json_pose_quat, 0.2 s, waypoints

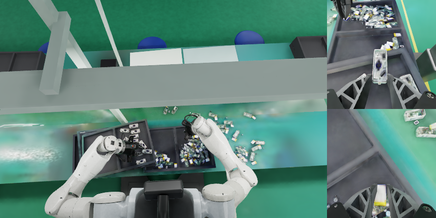R 400 -166 86, 17 31 -94, 85 -53 -2, 17. L 273 116 167, -7 -64 -77, -100 9 1, 22. Camera 78 -1 1315, 37 -2 -93, -6 -100 0
{"right": {"position": [0.400, -0.166, 0.086], "rotation": [0.096, -0.862, -0.475, -0.152], "gripper": 0.017}, "left": {"position": [0.273, 0.116, 0.167], "rotation": [0.256, 0.635, -0.693, 0.228], "gripper": 0.022}}

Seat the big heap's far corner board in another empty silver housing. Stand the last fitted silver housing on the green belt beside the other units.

{"right": {"position": [0.381, -0.152, 0.108], "rotation": [0.139, -0.823, -0.531, -0.149], "gripper": 0.002}, "left": {"position": [0.296, 0.087, 0.169], "rotation": [0.279, 0.544, -0.766, 0.198], "gripper": 0.005}}
